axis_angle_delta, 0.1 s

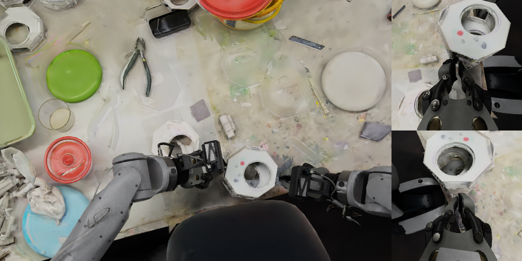R 244 -189 93, 27 78 -57, 94 -33 0, 0. L 295 -44 95, 3 -82 -57, -100 -4 0, 0. Camera 190 33 1286, 17 -3 -99, -15 -99 0

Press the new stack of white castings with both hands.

right position: 0.2 0.7 0.1; rotation: 0.35 -0.71 0.61 0.1; gripper: 0.0
left position: -0.3 -0.4 -0.1; rotation: 0.63 -0.22 -0.75 0.8
